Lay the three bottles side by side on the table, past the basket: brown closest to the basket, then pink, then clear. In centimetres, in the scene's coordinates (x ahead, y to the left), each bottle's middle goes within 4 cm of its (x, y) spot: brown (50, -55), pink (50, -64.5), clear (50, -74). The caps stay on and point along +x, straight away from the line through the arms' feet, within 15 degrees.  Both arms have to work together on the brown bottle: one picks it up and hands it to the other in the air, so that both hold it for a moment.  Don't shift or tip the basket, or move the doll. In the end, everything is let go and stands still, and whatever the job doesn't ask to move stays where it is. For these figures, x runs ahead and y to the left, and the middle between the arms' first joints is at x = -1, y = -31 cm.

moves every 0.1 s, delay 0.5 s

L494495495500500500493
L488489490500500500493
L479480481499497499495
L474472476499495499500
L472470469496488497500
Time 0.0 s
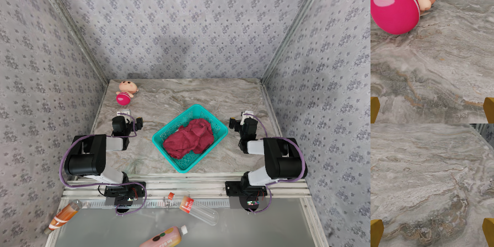C560 R582700374517545588599494484093 L415702376493549587600499508093

L471476462492483495500
L468481456487476492500
L461481453486469490500
L458479448487463489500
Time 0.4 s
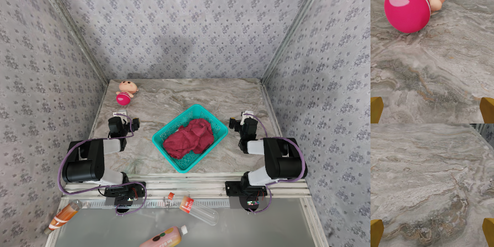C560 R582700374517545588599494484093 L409696373489549587599499513086

L457480441487460488500
L457484432487458486500
L458485427488456485500
L462488422489455484500
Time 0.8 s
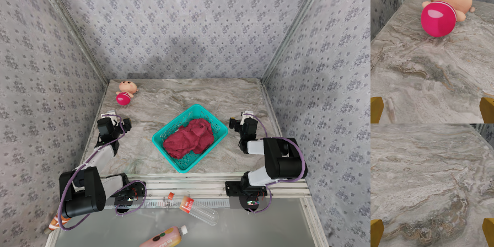C560 R582700374517545588599494484093 L402688363479553582596495528086

L467489419490455484500
L472492416492454483500
L477493415494455483500
L483496415496456484500
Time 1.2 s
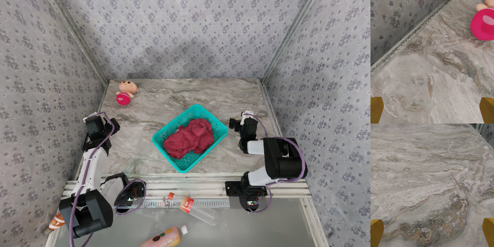C560 R582700374517545588599494484093 L387679346456565562575489565086

L488497417497457484500
L494499421500460484500
L498499426502462484500
L502501431504464484500
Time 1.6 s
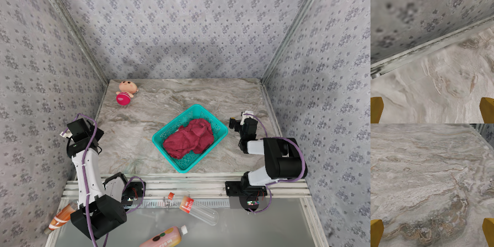C560 R582700374517545588599494484093 L375676323445576533535485593086

L505502437505466485500
L506505441506467486500
L507507444507469486500
L508509449507475489500
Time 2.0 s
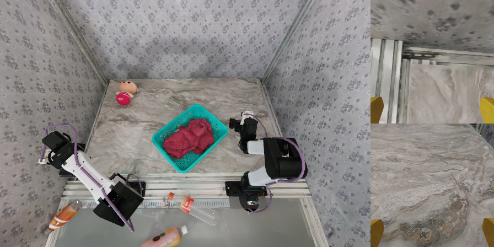C560 R582700374517545588599494484093 L368677295447585504484485598086

L507509454506480492500
L505513465505489495500
L502516473503496498500
L497518485
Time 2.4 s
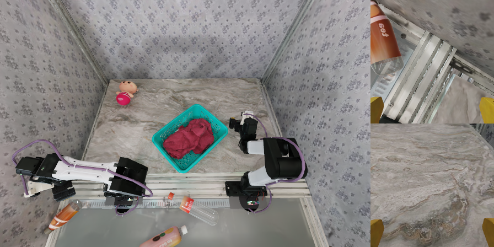C560 R582700374517545588599494484093 L367679272461591488442486580086

L496519493501504501500
L494511498501504502500
L495504499501503502500
L496500499
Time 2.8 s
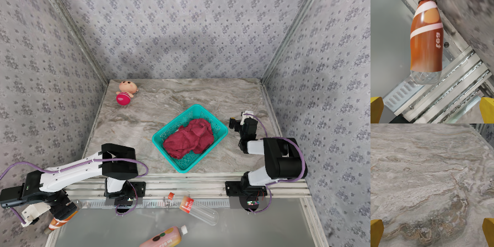C560 R582700374517545588599494484093 L370684257472595484424488564086

L498500500
hold
hold
hold
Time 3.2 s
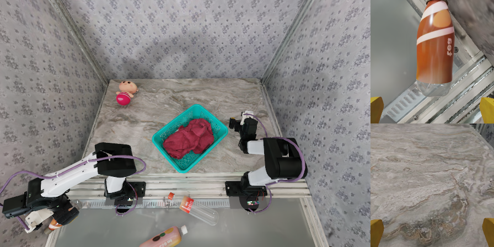C560 R582700374517545588599494484093 L369689255472595485425488565086

hold
hold
hold
L497509501
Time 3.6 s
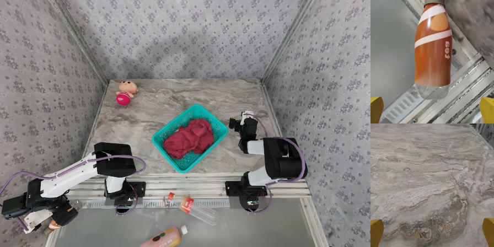C560 R582700374517545588599494484093 L369689255472595486426487566086

L495518501500501500500
L492532500
L489539498499502500500
L488527498
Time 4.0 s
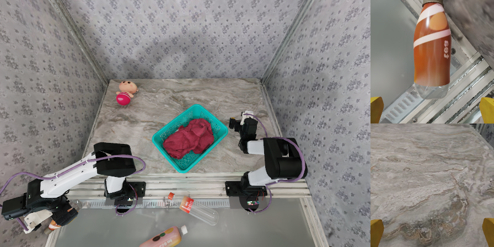C560 R582700374517545588599494484093 L369689255471595487426487566086

L485524497498501504500
L483524496498501505500
L485527497498501504500
L487524498499501503500
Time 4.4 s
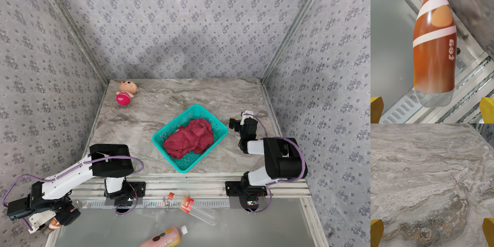C560 R582700374517545588599494484093 L369698255474596488426488566086

L487511498498501504460
L489502499498501504460
L493499500499501503460
L495499501499501502460
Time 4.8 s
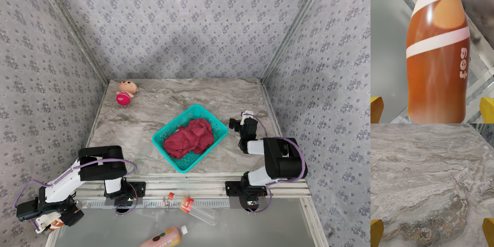C560 R582700374517545588599494484093 L367708254475596488426489566086

L495499501499501502460
L495499501499501502460
L498486501
L502473502
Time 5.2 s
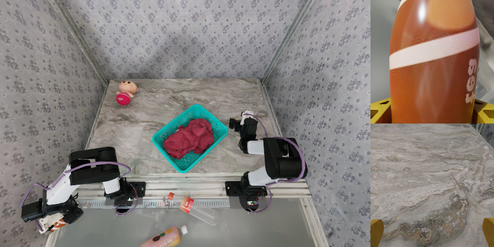C560 R582700374517545588599494484093 L365711254473596488426488566054

L507453503
L512436504
L515436505
L519444506
L518467506502501496490
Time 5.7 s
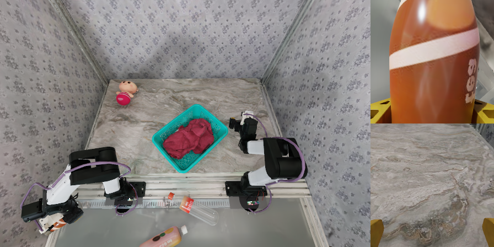C560 R582700374517545588599494484093 L365710254473595487426488566054

L517484506502501495490
L516495505502500494490
L514496504502499495490
L511495502501499497490
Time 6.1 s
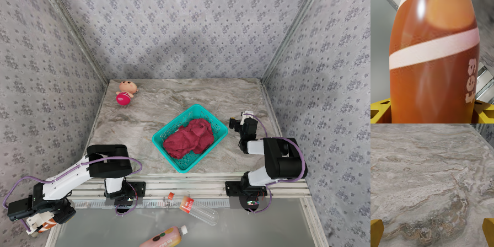C560 R582700374517545588599494484093 L365691254467593485428485567054

L509494502
L507493501
L505494500
L503497499
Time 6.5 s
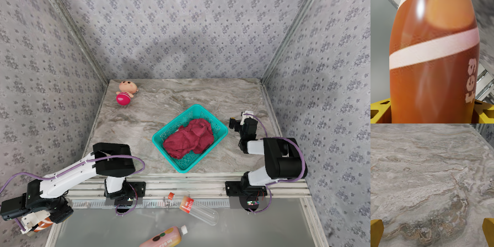C560 R582700374517545588599494484093 L367689255469594486428486568054

L502500499
hold
hold
hold
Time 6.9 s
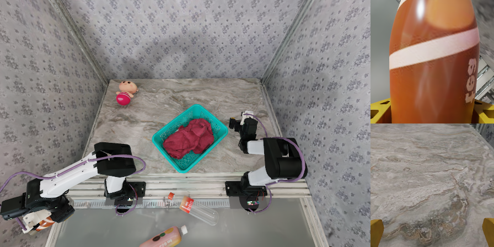C560 R582700374517545588599494484093 L369687256470595487428487568054

hold
L502492500
L504485501
L508472511501502502490
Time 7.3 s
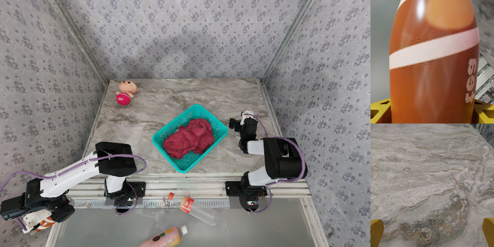C560 R582700374517545588599494484093 L369687256471595487427487567054

L512464521502504503490
L517464544506510507490
L519468565510515509490
L524479579515519511490
L526486582518520511490
L526492575520518509490
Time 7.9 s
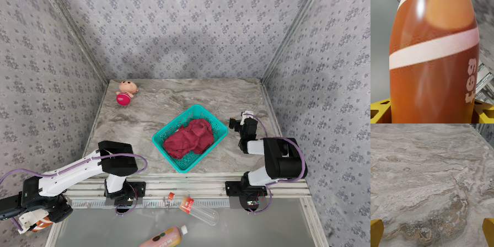C560 R582700374517545588599494484093 L370679256468594486428486568054

L525499568521517506490
L523505559520514502490
L521505554518512501490
L518500552518511502490
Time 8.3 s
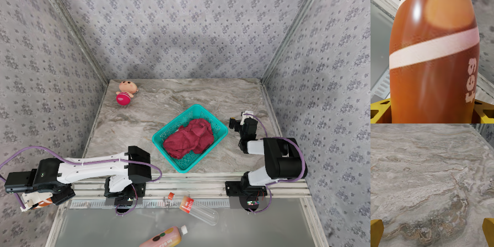C560 R582700374517545588599494484093 L375667278451587502450470581054

L514496550519509504490
R502493501 L515494552520509503490
R505487502 L518492557522511503490
R508472504501499502500 L525489565525516501490
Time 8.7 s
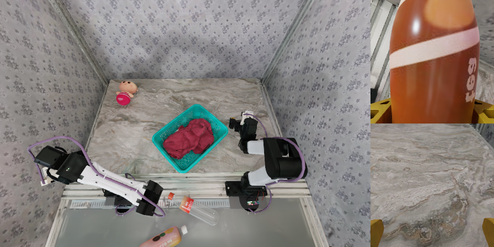C560 R582700374517545588599494484093 L385666297449581528473454584054

R513455509503498504500 L530487570527518500490
R510442514507494514500 L536484572529521497490
R504439515507489523500 L542482575529524495490
R488446515505483532500 L549481574528528491490
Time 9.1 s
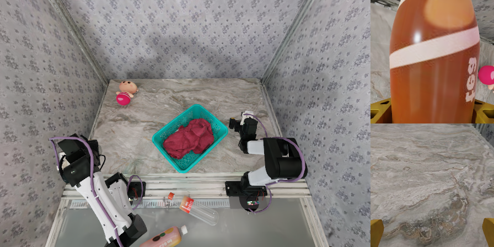C560 R582701373517546587599494484093 L397665315461574555495439579054

R473449515503479539500 L558480574527532489490
R453455516501476544500 L566478569526536487490
R442459515500475546500 L572475564526538485490
R434467514496474546500 L576472558525540484490
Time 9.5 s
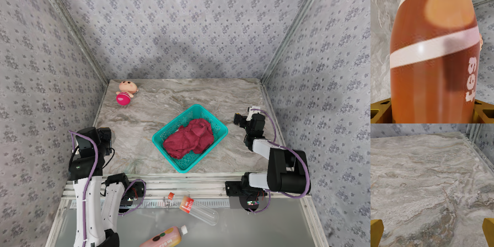C560 R588685376513541590599503485093 L408665333479562576512425565054

R432475513492474546500 L579471552524542483490
R427476511489472545500 L583470544523543482490
R428472510488472543500 L586468538522544481490
R429466509487471540500 L588461531521545480490
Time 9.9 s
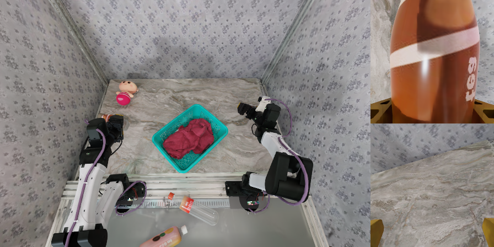C560 R580671382482536592592539503093 L424665352512550586520414547054

R430463507487470538500 L588455527521546480490
R431463504485469534500 L588454520520546480490
R433466500482469531500 L588459513517546481490
R439468497482470526500 L584466505513541484490
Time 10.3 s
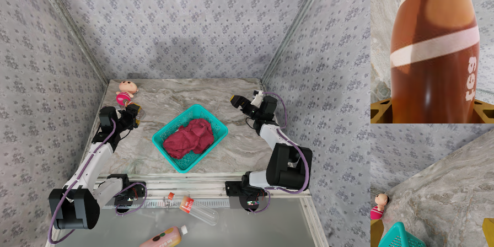C560 R561668386446530579564575515093 L446667367550539577519408534054

R444470495482472522500 L580472500511536486490
R451474493485476517500 L569477495508526490490
R456477493487480512500 L560483494507519493490
R465480494492486508500 L547488494505512495490
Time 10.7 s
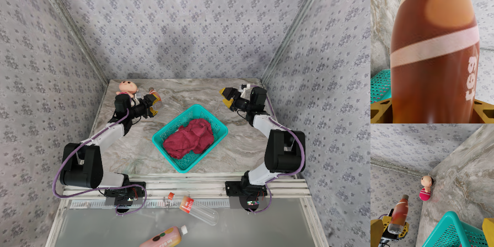C560 R540662389419518556530594513093 L471661379583520552512402518054

R472483496495491505500 L539492496504507496490
R483488498498495503500 L526497497503504497490
R491492501499497502500 L516500499502502498490
R495493503 L509500501502501498490
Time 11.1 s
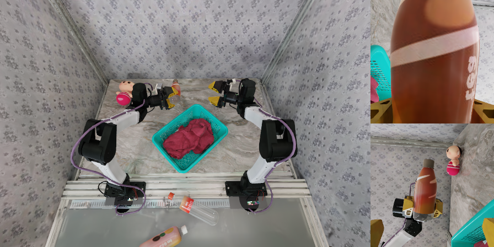C560 R524656388406509532510600501093 L493656381596509527506401510054

R497493504 L507500502503500498490
R497493504 L507501502502500498490
R497493504 L507501502502500498490
R497495503 L507501501
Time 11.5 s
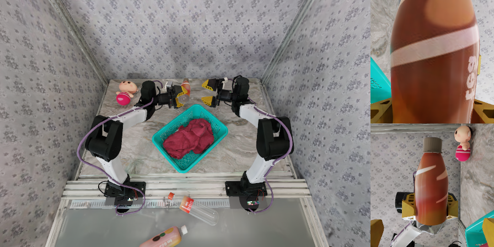C560 R517654386404507526506600496093 L501654379598507521505401508054

R497498500 L506499500
R498500499 L503496500
L501497500
hold
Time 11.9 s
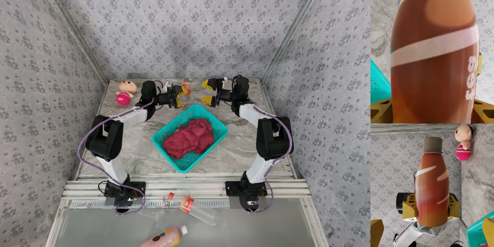C560 R517652386404507526506600497093 L501654380598506521505400508054

hold
hold
hold
hold
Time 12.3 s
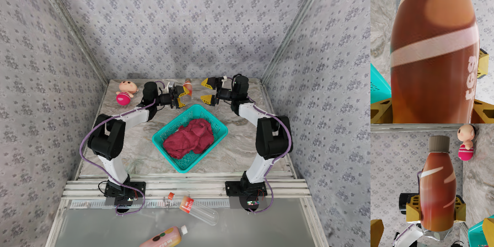C560 R517652386403506525505600497093 L503654380598505521503400507054

R495502502
R489503504
R478504508
R470504511
R465504514
R464503517499504500500
R469503518499505500492
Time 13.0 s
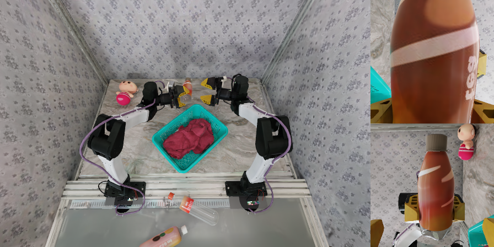C560 R515652386403506523505600497093 L503654380598504521503400506054

R474502518500506500492
R482502515500507500488
R487501514500506500492
R494500512500506500500
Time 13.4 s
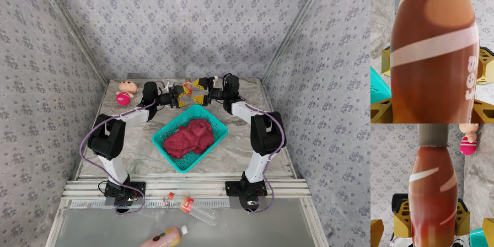C560 R503654388402506518505600497093 L503654380598504521503400506054

R499499510500506500500
R502500508500505499500
R502500507500505499500
R502500507500504499500
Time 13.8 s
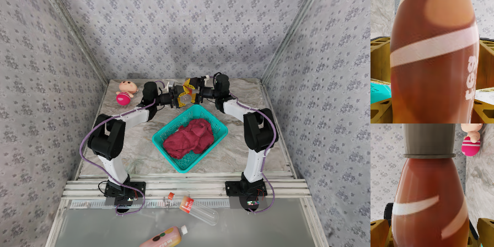C560 R494655390402506519505600497079 L503654380598504521503400506054

R502501507500504499500
R502501505500503500500
R502502503
R501502502
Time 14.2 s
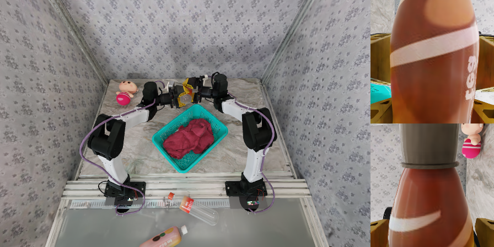C560 R494655391402506520505600497079 L503654380598504521503400506054

R501502501
R501502500
R501502500
R501502500
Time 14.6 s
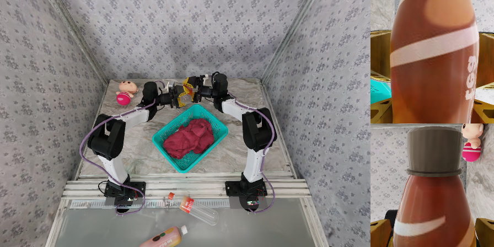C560 R494654392403506523505600497079 L503654380598504521503400506054

hold
R500502500
hold
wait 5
R500500499500500500460
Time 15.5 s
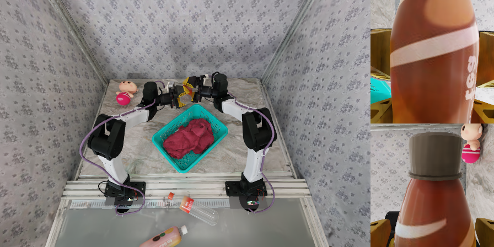C560 R494655393403506523505600497079 L503654380598505521503400507054

R500500499500500500460
R500500499500500500460
R501500499500500500460
R501500499501500500460
R501500499501500500460
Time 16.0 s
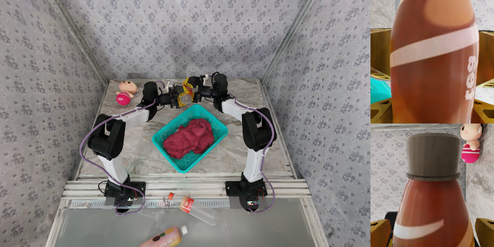C560 R494655393403506523505600496059 L503654380598505521503400507054

hold
hold
hold
hold
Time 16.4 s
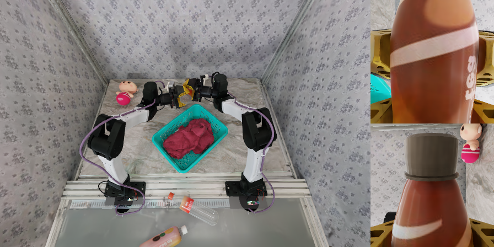C560 R494655393403506523505600496054 L503654380598505521503400506054

L499499500500500500523
L499499500500500500523
L499499500500500500520
R499497500
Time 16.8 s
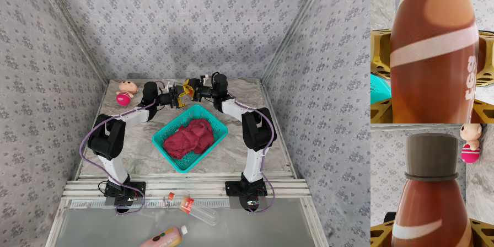C560 R494655393403506524505600496054 L503654380598505521504400506054

R500497500
R500497500
R509496499 L493499499500500500518
R516496497 L486499497500500500518
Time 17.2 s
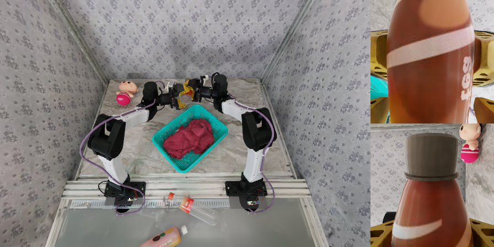C560 R494656392403506524505600496054 L503654380598505521504400506075

R532499498501503497490 L472498492500498500510
R546497498502506495490 L460498486500497500500
R551495501504511488490 L447491476502492499500
R549493503505514483490 L442483469505489498500
R545500507504515476490 L446480465506488498500
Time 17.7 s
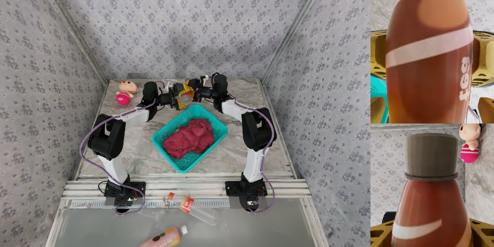C560 R495657393403507524506600495054 L503654380598505521504400506093

R546510512501516471490 L451480468507487498500
R549516517499515466490 L460484473507488499500
R552516517499514463490 L466489477505489499500
R553516514497510460490 L474492484504492499500
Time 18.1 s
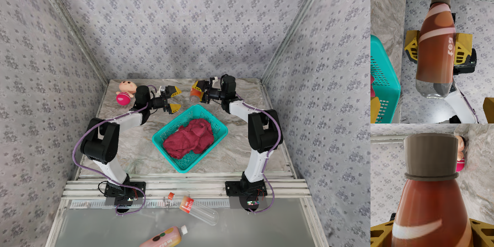C560 R510658395407514534514599496054 L488658375595508530505401513093

R554521511494507458490 L479495488502494499500
R554530510490503457490 L487497492501496500500
R555542508485500455490 L492498494
R551556502480497454490 L496498495
